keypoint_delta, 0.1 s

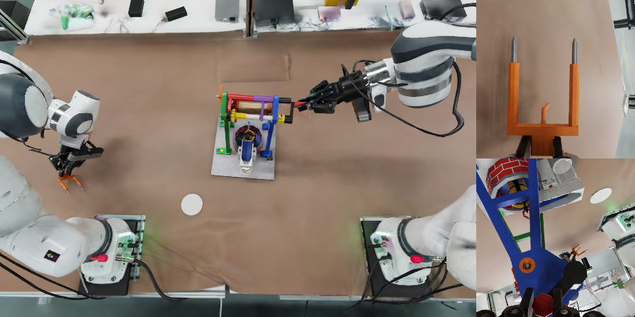R 179 628 388, -88 47 -9, -9 -33 -94, 18. L -713 882 251, -50 57 -65, -38 -82 -43, 20. Camera 930, -3 94 33, 100 3 0

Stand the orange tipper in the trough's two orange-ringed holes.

R500500500498494483501506517 L524449495505526519491493503
